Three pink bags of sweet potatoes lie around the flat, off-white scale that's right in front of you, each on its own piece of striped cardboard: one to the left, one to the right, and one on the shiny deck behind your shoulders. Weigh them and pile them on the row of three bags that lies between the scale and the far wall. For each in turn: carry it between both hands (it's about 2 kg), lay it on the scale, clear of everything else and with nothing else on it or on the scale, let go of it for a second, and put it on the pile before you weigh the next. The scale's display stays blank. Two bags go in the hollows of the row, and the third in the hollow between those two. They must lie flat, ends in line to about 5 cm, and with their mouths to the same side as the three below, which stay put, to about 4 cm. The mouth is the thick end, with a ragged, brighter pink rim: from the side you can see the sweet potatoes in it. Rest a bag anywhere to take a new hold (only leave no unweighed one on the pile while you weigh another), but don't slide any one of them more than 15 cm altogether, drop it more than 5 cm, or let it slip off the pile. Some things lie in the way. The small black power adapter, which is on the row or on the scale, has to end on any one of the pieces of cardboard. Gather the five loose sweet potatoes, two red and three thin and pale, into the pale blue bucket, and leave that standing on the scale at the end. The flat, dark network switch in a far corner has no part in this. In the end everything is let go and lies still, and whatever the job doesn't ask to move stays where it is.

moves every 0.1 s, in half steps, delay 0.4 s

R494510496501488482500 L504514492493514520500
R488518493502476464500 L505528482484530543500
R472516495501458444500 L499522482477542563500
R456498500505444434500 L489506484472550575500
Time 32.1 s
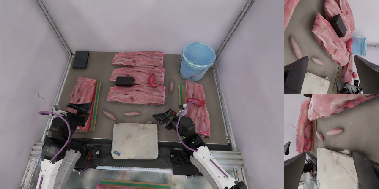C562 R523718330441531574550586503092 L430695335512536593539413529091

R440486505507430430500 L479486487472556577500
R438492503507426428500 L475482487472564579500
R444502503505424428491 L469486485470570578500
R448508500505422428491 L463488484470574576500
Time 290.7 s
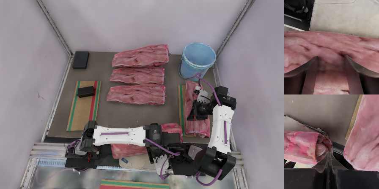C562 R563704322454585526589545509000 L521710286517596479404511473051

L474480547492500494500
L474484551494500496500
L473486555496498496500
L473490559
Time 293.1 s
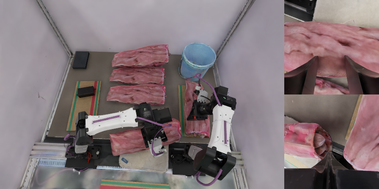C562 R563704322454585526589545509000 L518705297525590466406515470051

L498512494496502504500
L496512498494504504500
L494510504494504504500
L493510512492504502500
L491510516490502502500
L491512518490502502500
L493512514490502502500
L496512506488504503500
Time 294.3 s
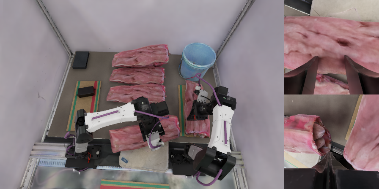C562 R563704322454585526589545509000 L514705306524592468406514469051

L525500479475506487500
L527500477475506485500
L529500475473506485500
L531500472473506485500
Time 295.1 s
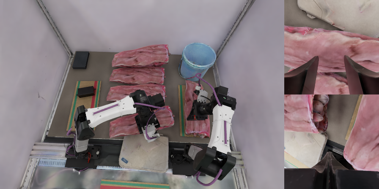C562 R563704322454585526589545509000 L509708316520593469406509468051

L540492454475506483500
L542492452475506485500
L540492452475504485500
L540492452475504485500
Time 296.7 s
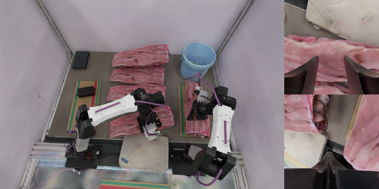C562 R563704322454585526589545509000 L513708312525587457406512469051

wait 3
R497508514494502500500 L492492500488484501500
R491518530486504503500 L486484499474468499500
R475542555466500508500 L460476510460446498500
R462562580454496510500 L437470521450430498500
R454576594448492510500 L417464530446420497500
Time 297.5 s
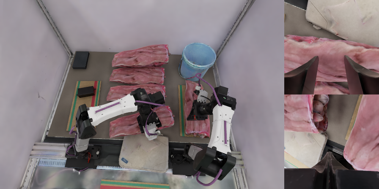C562 R563704322454585526589545509000 L513708312525587457406512468051

R450584594448492508500 L417456530446416493500
R459564572462494504500 L419468522444416493500
R466546550472496501500 L421480518442418495500
R479520525488498501500 L421494518442418495509
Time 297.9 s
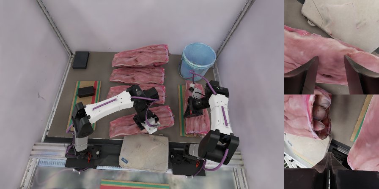C562 R557712330447585502585553500000 L504708316536579451420498440051

R491502512 L423498520442420495509
R494496504 L423502520442420493512
R494496502 L423502522444420493506
R494496502 L423508520444418493509
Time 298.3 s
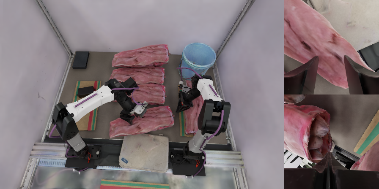C562 R553722339446582484584554493000 L491707321555569452449481416052

R494496502 L423510520446418493505
R496496502 L425510520448418493508
R496496500 L425510524448418493505
L427512522447418491509
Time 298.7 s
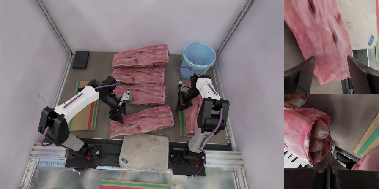C562 R552722340446582484584554492000 L474710327574557465494453412065

L429516519447418489506
L438520509445420487506
L446520501443422483500
L459524488441424477500
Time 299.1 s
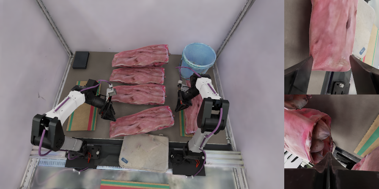C562 R552722341446583484584554493000 L461714331585551487531432434074

L469528477439424473500
L486532467432426469500
L498530462430428465500
L512528459434434463500
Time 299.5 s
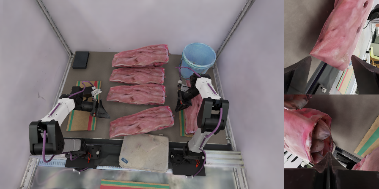C562 R552722341446583484584554493000 L450719332587548510548416474079

L518526457438440461500
L520518465454456468500
L519510475467470474500
L512500491483484481500
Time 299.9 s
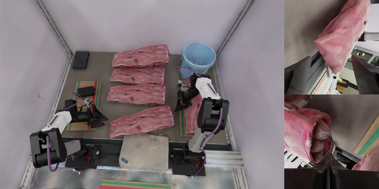C562 R552722341446583484584554493000 L448726324586544527538411523079

L508496496491490486500
L506498498496496490500
L504498496500498492500
L504500494502500494500
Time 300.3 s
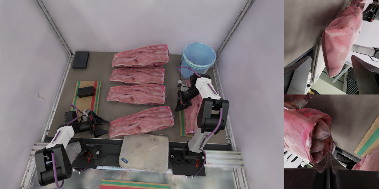C562 R552722341446583484584554493000 L450729319584541535522414546079

L504500492504500496500
L504502492
L502502496
hold
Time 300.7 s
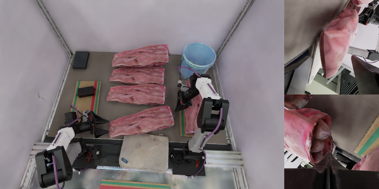C562 R552722341446582484584554493000 L450729320585540536519415549079

hold
hold
hold
hold
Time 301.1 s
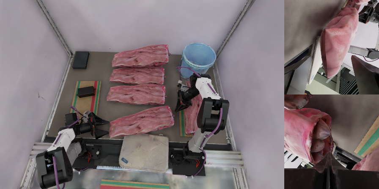C562 R552722340446582484584554493000 L451729319585538536518414548079

R494506500 L508502502498506502500
R488514503 L514502503498510506500
R480520499496498502500 L526500499498518508500
R474528495494496502500 L532500496498522510500
R472528493494496504500 L532500500501520512500
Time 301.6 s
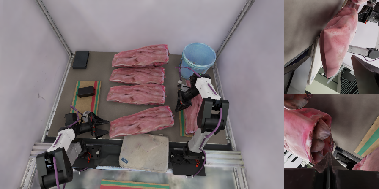C562 R552722340446582484584554493000 L451729319585537536518414547079

R474528493492496504500 L528500509501518512500
R480526497494498504500 L521496515503512512500
R484524499494500502500 L515494521505508512500
R490526500 L507494524508504510500
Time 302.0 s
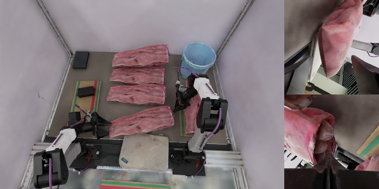C562 R548722339445582481584555494000 L456728316589538524524415546079

R494524500 L503496524508500510500
R496524502 L499498524506498508500
R496524502 L499498522508498508500
R496524502 L499496522508498508500
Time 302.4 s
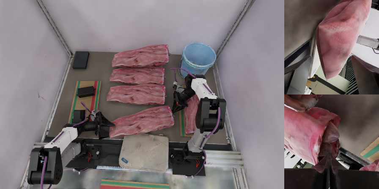C562 R546722339445581480583556495000 L459728315590540517529416545079

R496524502 L499496522508498508500
R496522502 L499496520508498508500
R498516500 L499494518508498506500
R498506500 L499494516508498504500
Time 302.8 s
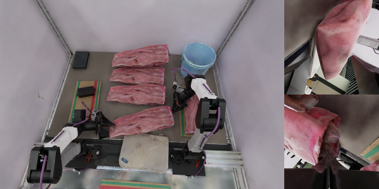C562 R546723339445581480583556495000 L459728315590540517529416546080

L501494512
L502494506
L502494504
L502494504
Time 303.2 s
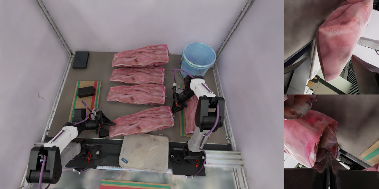C562 R546726338445580478583555493000 L459729317588544518532417545080

L502494504
L502496504
L502494504
L502494504
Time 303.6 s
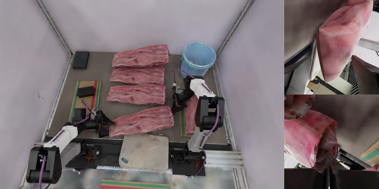C562 R545726338445580478583555493000 L459729317588544518532417545081

L502494504
L502496504
L502496504
L502496504
R478486491493502512500 L506488504508504494500
R455472482485506523500 L512480505509506488500
R435450471476510533500 L514462503513510479469
R414426460466514544500 L514444501517514471468
R410406458462518548500 L516422497518520463474
R406386454460522552500 L520398491518524453482
R406368452457524554500 L519382487516526449482
R404348451455526556500 L521368481513528447482
R404334451455530558500 L521358481513528447490
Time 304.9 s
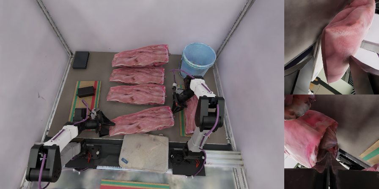C562 R546726338445581478583555493000 L459730317587546518534418546068

R403324447455532560500 L523354477513530447490
R405314436453536564500 L523352477511530447490
R407308432451540568500 L523350477509530447490
R409302432451546572500 L523346481507530446490
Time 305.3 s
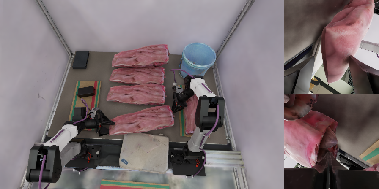C562 R546725340445581479583555494000 L459728318587546519534418545067

R409300432452552576500 L523344483505532446490
R407296438456554580500 L523346485503532446490
R405296442458554586500 L525348483501532444488
R405294448462552590500 L525350483499532444488
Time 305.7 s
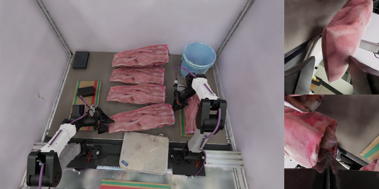C562 R547720340444581484583556494000 L459721321587546520535416542064

R408292450466550592500 L525350483499532442488
R406288452468546592500 L525344489497532442490
R406284452470542592500 L526340493499532442490
R400284461470536592500 L524332499501532442490
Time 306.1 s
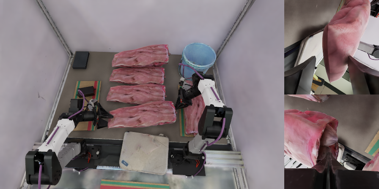C562 R548711341439579497579560488000 L459713325587546520535415539061

R398282469470530592500 L526326501501532442490
R393282479474522589500 L526322505503532442490
R391280483478516587500 L528322505503532442490
R389286491480508587500 L532326508503532444490
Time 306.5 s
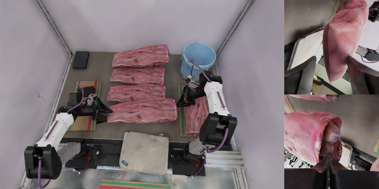C562 R550702342436576510573565480000 L458706332587546520536416540060

R386296499484502587500 L534332508505532444490
R384316512488496587500 L539342512509534445490
R383332516492490586500 L541348518513534447490
R381344520496488586500 L543356522516536449490
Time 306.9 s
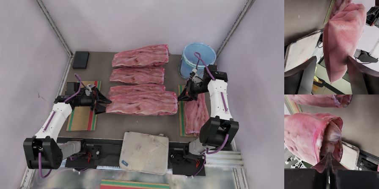C562 R550692348436574520571567479000 L458697341586546522536414537058

R379350524502484588500 L547362528520536451490
R375358524506482586500 L549370528522538451490
R371362522508478586500 L551378524522538451490
R367366520510474582500 L555382519522542449490
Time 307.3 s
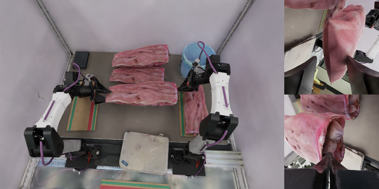C562 R550685359436572526569569480000 L458691353586545525536413533058

R363366519512472578500 L557384515521544447504
R357362517514468573500 L561386511523546445500
R350358513515466571500 L562386507523548445500
R344356509515464567500 L566388497525552443500
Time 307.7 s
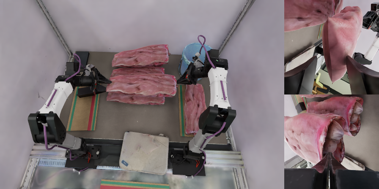C562 R550686371435569533567572481000 L457689368586543528536411528056

R338356506517462563500 L572386491525556443500
R336364500517458559500 L577402476523558443500
R332374494517456555500 L582414462519562443500
R335394480513456553500 L589420444517566445500
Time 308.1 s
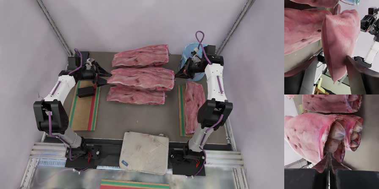C562 R549689385435566539566574484000 L455694384585541534534409524055

R336412466509456554500 L593424429517570447500
R341412452507456554500 L596418411516572449500
R343418449507456554500 L598420409516568453500
R352448455498460546500 L598438415508558462500
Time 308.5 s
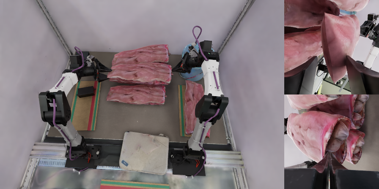C562 R546690395435563542565575488000 L453701396584537539530407522055

R360480459490464539500 L596460421501550470500
R399504481491474524500 L577488444493534480526
R438528499494486510500 L556516467488516493526
R475532517500496500500 L527532483486504499520
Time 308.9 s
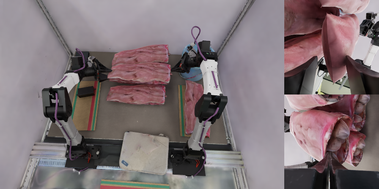C562 R546690394434563541564575487000 L453704397587532537527406519055

R518532537508508492500 L494544498484492505500
R516528539510506490500 L496536494488494505500
R514526537510506492500 L498534492488496505500
R511524529508506492500 L500532490490496502500
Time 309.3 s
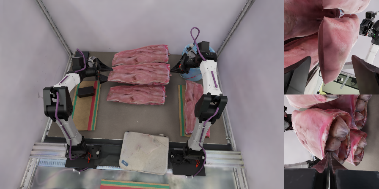C562 R545691393433563539564576486000 L454706398588532536526406520081

R513520525506506492500 L501530488490498502500
R513520521504506492500 L501530486490498502500
R511516519504506492500 L501530486490498502500
R511516517502506492500 L501528484488500503500
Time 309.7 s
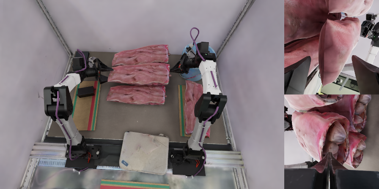C562 R545692395433563541564576487000 L454707399587533537527406521081

R513514511500506492500 L501524484488500501500
R512510505500504494500 L503514486490502500500
R510504502 L503510488492502498500
R506498500 L504506490494502498500
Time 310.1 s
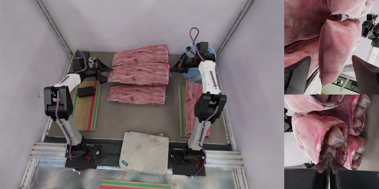C562 R545693396434562542564576489000 L453708399586533538527406521081

R504498498 L502504492
R504496498 L502502492
R504496498 L500500496
R504496498
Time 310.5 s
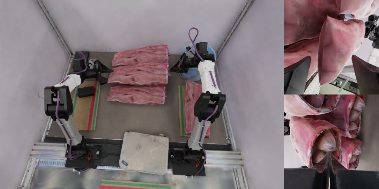C562 R545695398437564543567574488000 L454710398585535538528407524081

R502496498
R500496496
R498496496
R500496496
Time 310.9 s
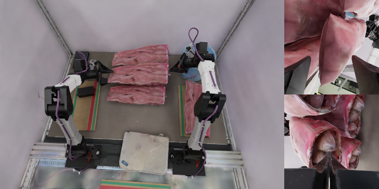C562 R545695398437565543567573488000 L454711397586535537528407525081

R500496496
R500496496
R498496496
R514488495498506500500 L482500493
R528478495496512500500 L465502486
R547474488490524496500 L444510467504504504500
R563468481484536493500 L422516454508506510500
R592474454475550485514 L431496435527520519500
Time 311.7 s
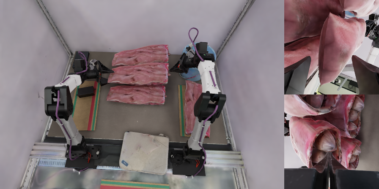C562 R545695398437565543567573487000 L454711397586535536527407525081

R613478425467560482507 L452472420545534526500
R633494393459566480528 L497450386558548531500
R644514379453570480519 L526432365566558533500
R646534375449570480540 L555436347566564533500
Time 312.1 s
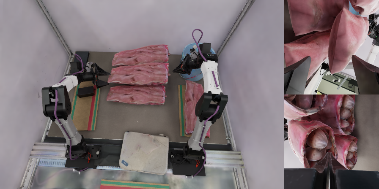C562 R553696396443570544565571473001 L444715393585537536529408526081

R644548373447570479526 L574462334558568533500
R640550377449570478540 L590496335546572534500
R638550377453572478528 L593516345540572534500
R628558382455576484532 L595524355540574534500
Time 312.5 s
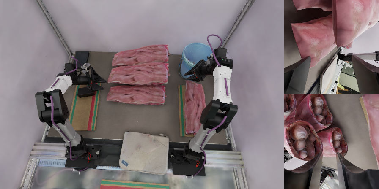C562 R571695383462580546559559445032 L444710380587541529543410500081

R619568384457580490516 L595526361540574534500
R587594392456578502509 L596524367542576534505
R559614401455574512500 L596524373544578532505
R535602432463556514500 L592528375545578530506
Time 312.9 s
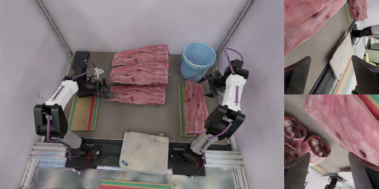C562 R595704364485593533534536413082 L462706352587549502545421459081

R524580461471542511500 L590530378545578528500
R521550489482526505500 L589526384549576524500
R514532495488516503500 L591524390549576520500
R510518496492510500500 L591530394551576518500
